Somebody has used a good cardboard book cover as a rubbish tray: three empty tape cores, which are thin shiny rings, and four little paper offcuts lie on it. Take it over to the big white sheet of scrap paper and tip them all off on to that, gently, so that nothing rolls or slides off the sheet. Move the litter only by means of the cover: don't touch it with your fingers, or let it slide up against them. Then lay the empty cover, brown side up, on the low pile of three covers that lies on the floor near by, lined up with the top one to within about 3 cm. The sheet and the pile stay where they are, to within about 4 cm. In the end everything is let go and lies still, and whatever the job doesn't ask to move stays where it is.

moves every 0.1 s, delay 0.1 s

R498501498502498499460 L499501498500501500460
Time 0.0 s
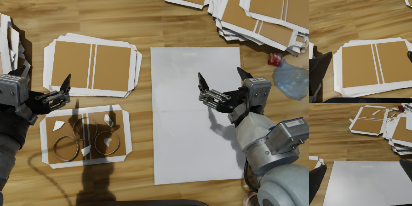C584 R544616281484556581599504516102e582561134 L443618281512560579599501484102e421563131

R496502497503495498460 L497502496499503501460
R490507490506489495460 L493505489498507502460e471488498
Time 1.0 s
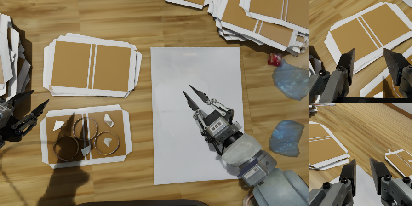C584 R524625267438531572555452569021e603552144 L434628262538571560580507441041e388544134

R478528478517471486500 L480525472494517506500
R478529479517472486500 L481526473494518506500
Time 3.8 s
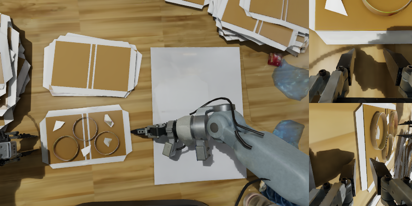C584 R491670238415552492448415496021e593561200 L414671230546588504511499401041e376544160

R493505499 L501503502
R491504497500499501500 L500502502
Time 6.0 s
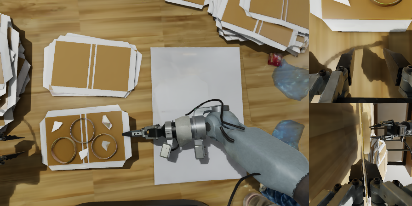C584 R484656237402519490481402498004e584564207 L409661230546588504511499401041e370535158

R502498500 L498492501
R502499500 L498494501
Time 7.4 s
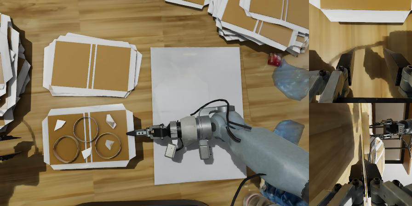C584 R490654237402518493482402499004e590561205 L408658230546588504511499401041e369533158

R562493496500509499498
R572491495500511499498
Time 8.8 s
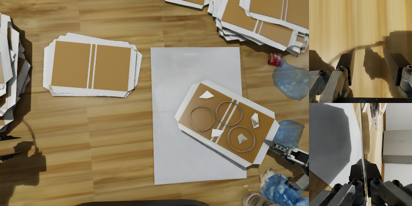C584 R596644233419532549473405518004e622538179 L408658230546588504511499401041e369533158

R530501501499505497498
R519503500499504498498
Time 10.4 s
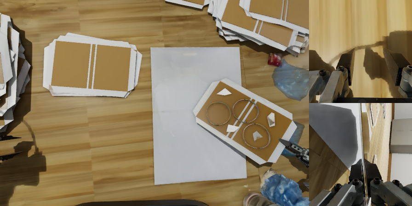C584 R606646234425540553468408523004e624535176 L408658230546588504511499401041e369533158

R490493504497499497498
R489491504497499497498
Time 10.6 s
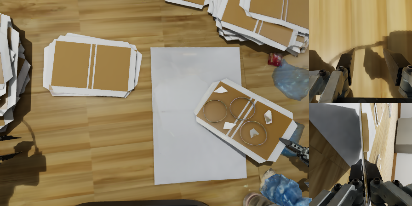C584 R605645235426543551465410525004e627530176 L408658230546588504511499401041e369533158

R491490503497500497498
R492490502498500498498
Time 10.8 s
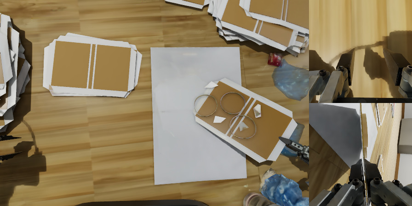C584 R604643235427546551463411527004e629526175 L408658230546588504511499401041e369533158

R493492501498499498498
R498493499
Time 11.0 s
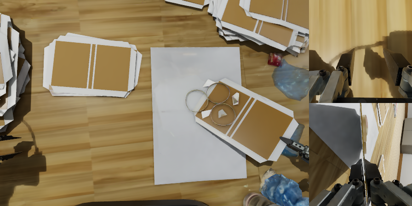C584 R603642235428549550461413529004e631521175 L408658230546588504511499401041e369533158

R502493497499500498498
R507492494498500497498
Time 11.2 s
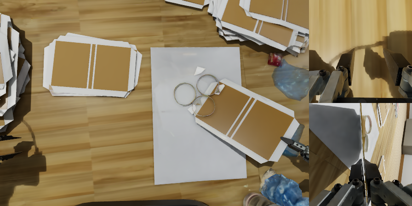C584 R604640235429550549460413529004e632518175 L408658230546588504511499401041e369533158

R510490491498500497498
R516486488497500496498
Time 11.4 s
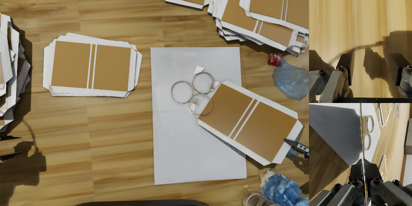C584 R606638234430552549458415531004e633514174 L408658230546588504511499401041e369533158

R520485483496500495498
R526482480496500494498
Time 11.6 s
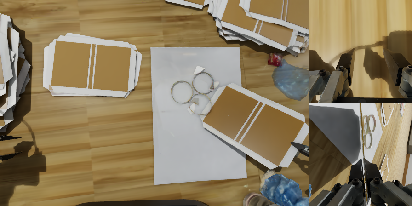C584 R611635231432556547455417533004e634509174 L408658230546588504511499401041e369533158

R527483476496499495498
R525482478496499496498
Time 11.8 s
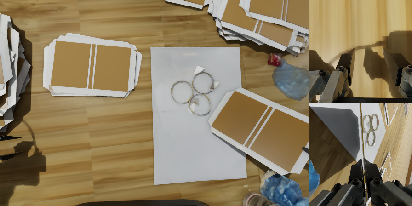C584 R617631226434560546451420535004e636503173 L408658230546588504511499401041e369533158

R522481481497500497498
R511488490
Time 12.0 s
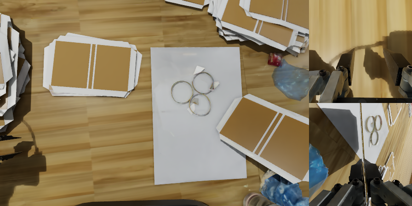C584 R622627222436562544449422537004e636498173 L408658230546588504511499401041e369533158

R502497495
R497500499
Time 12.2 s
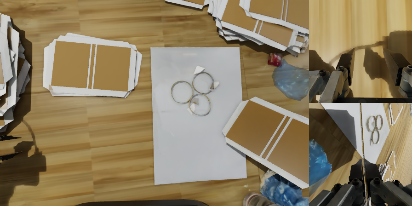C584 R623626221436563544449422537004e636496173 L408658230546588504511499401041e369533158

R498501500
hold
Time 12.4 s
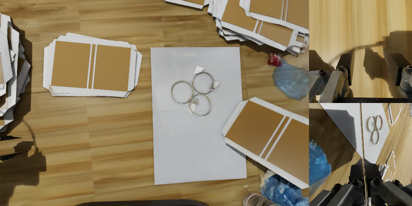C584 R623626221436563544449422537004e636496173 L408658230546588504511499401041e369533158

hold
hold
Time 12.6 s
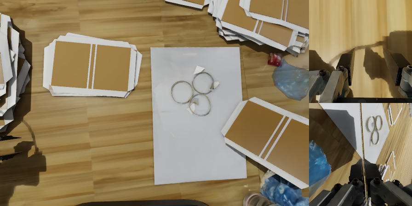C584 R622626221436563544449422537004e636496173 L408658230546588504511499401041e369533158

hold
R493497502500499500498
R488494505500498501498
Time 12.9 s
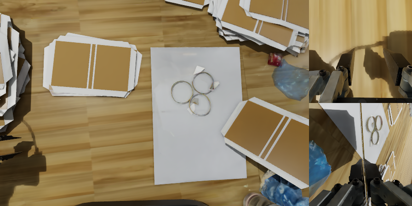C584 R621626221436563543449422537004e636496173 L408658230546588504511499401041e369533158

R472491514502497502498
R461491520502495502498
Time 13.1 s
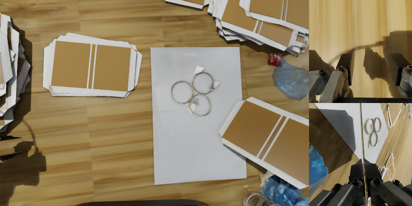C584 R618625223435563542449422536004e636494174 L408658230546588504511499401041e369533158

R440491529503493505498
R429493535503492506498
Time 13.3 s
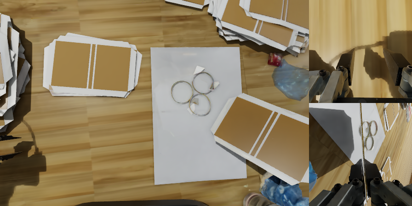C584 R608624228432561540448421533004e636494174 L408658230546588504511499401041e369533158

R418496540504491506498
R415498542504490506498
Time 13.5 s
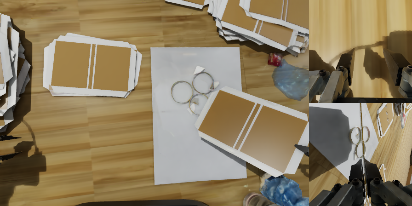C584 R592624236427558537449419528004e636497174 L408658230546588504511499401041e369533158

R413501544504490507498
R413503545504490507498
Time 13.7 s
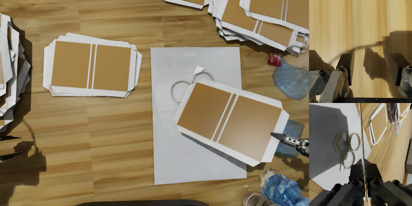C584 R579625242424555534451417524004e636503175 L408658230546588504511499401041e369533158

R414506546503490507498
R415508547503490506498e476564523
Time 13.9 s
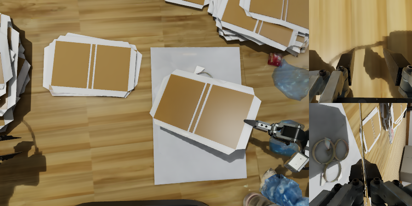C584 R557627252418549527454413518004e632516180 L408658230546588505511499401041e369533158

R417513549503491506498e467566532
R418515550503492506498
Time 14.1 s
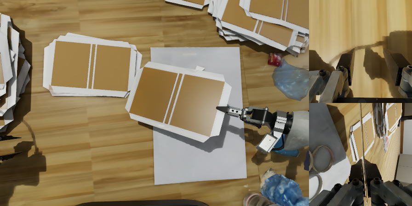C584 R539629262414545522457411513004e626529186 L408658230546588505511499401041e369533158

R418521549502491505498
R418525548501491505498
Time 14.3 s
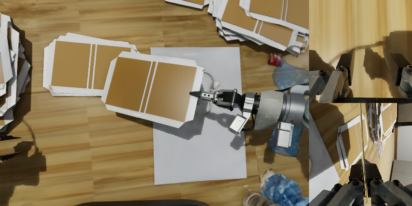C584 R522633271410541517460409509004e616542196 L408658230546588505511499401041e369533158

R426526545501492505498
R436527542501494504498e427522564
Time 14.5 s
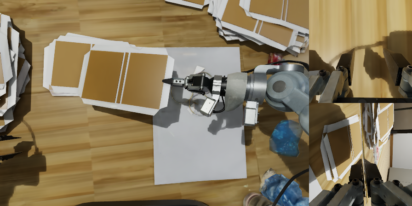C584 R504637280407536511464407505004e602550208 L408658230546588505511499401041e369533158

R453528534500496502498e432510556
R465528528500496500498
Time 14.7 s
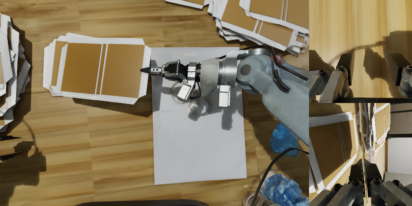C584 R492641287406532507468405503004e588554219 L408658230546588505511499401041e369533158

R482524520500498498498
R491519514500499498498
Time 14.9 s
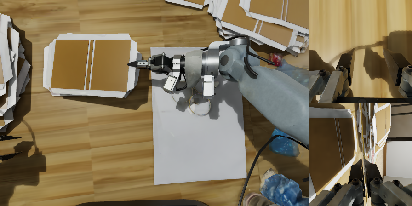C584 R485645290405532505468405502004e576555226 L408658230546588505511499401041e369533158

R501512508500500498522
R503508504500500497522
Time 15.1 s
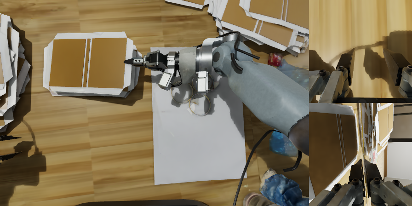C584 R484647292406533504467406502006e571556228 L408658230546588505511499401041e369533158

R507515502500501493518
R506522500500500490505
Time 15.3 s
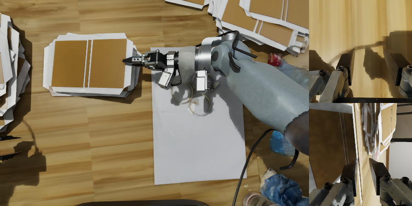C584 R486650292408538505462407502024e570556228 L408658230546588505511499401041e369533158

R504528499500500489500e495497505
R505534499499500488500e486498507
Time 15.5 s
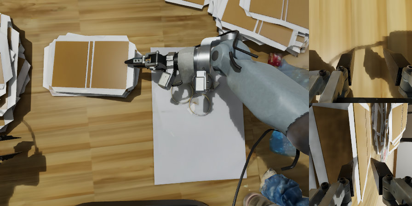C584 R487655293410544506456410503024e569555229 L408658230546588505511499401041e369533158

R506534497499499487500
R506528500499500487500
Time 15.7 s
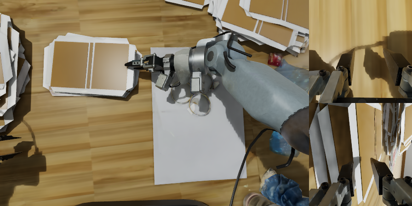C584 R488663292415552504448415503024e567555230 L408658230546588505511499401041e369533158

R503514501500500493500
R497500501
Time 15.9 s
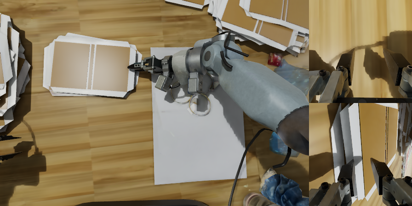C584 R489666292419558504442418503024e566555230 L408658230546588505511499401041e369533158

R499498502
hold
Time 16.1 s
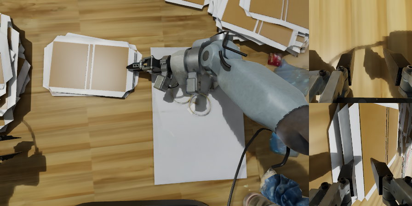C584 R488666292418557504443418503024e566555230 L408658230546588505511499401041e369533158

hold
hold
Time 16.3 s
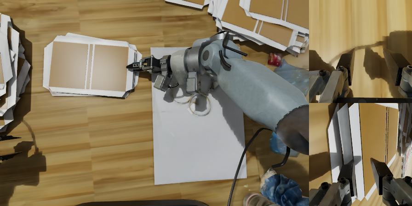C584 R489666292418558504443418503024e566555230 L408658230546588505511499401041e369533158

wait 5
R504501499
R509501499
R517500499
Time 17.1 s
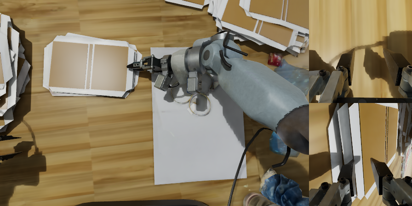C584 R489666292418557504443418503024e567555230 L408658230546588505511499401041e369533158

R522499498
R520487498
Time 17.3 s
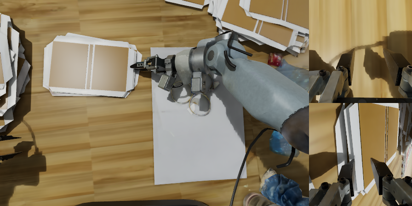C584 R494666292418558505443418503024e571554230 L408658230546588505511499401041e369533158

R515477497
R506460499
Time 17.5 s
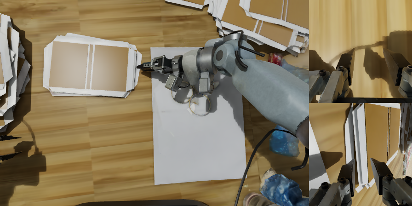C584 R499662292419559505441419504024e578552228 L408658230546588505511499401041e369533158

R499450497e548470502
R493451497e538469505
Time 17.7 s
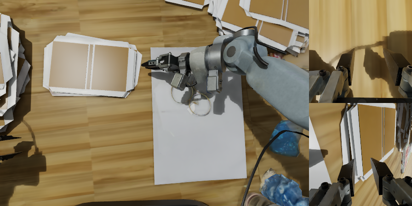C584 R500653293419558506442418505024e588547228 L408658230546588505511499401041e369533158

R494463494
R495482493
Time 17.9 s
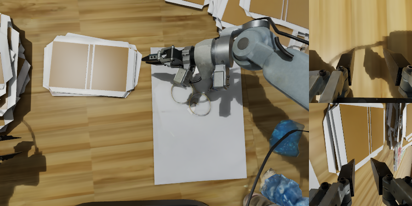C584 R500645292419558505442418504024e593542229 L408658230546588505511499401041e369533158

R497493496
R499499497
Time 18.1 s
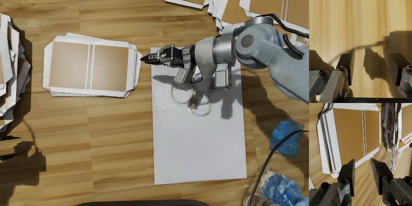C584 R499643292418557504443418503024e595541228 L408658230546588505511499401041e369533158

R500500498
hold
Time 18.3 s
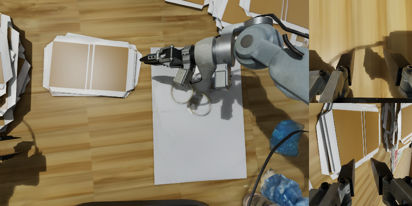C584 R499643292418557504443418503024e595541228 L408658230546588505511499401041e369533158

hold
hold
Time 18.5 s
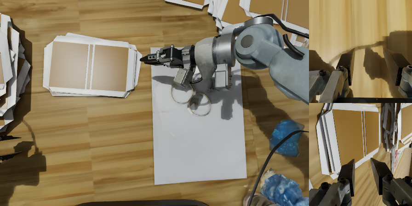C584 R499643292418557504443418503024e595541228 L408658230546588505511499401041e369533158

hold
hold
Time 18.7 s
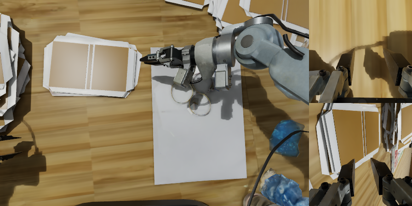C584 R499643292418557504443418503024e595541228 L408658230546588505511499401041e369533158

hold
hold
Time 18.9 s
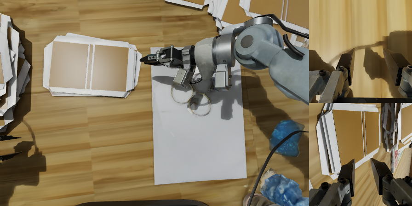C584 R499643291418557504443418503024e595541228 L408658230546588505511499401041e369533158

hold
hold
